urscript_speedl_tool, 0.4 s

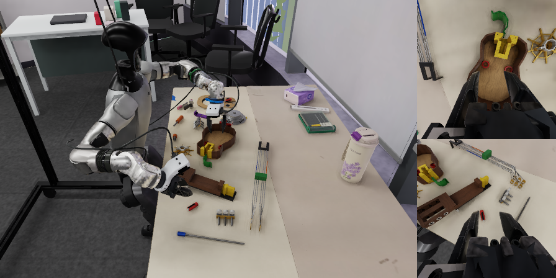R -63 653 642, 65 67 35, 46 2 -89, 37. L 33 685 996, 3 93 -37, -97 11 20, 44. Camera 768, 0 59 81, 100 0 0

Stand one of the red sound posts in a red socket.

speedl(in_tool([-0.098, -0.012, 0.049, 0.22, 0.33, -0.11]), a=5) # right
rq_move(141) # right
speedl(in_tool([-0.077, -0.041, -0.065, 0.42, 0.12, -0.36]), a=5) # left
rq_move(115) # left
